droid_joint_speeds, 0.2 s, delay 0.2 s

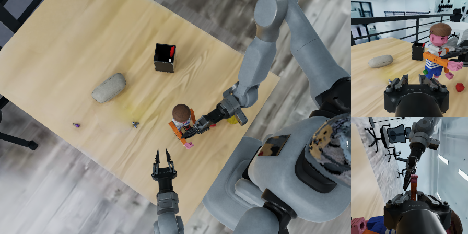R joints -154 -64 56 118 -1 -16 62, 340 93 217, 36 93 0, 15 -6 99, 15. L joints 29 8 53 -126 -63 -14 8, 383 178 191, 61 -69 -40, -74 -67 1, 29. Camera 251 250 1356, 14 -18 -97, -82 -57 -1

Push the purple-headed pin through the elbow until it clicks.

[0.00, 0.00, 0.00, 0.00, 0.00, 0.00, 0.00, 1.00, -0.02, -0.29, -0.02, 0.12, -0.14, 0.14, -0.48, 0.71]
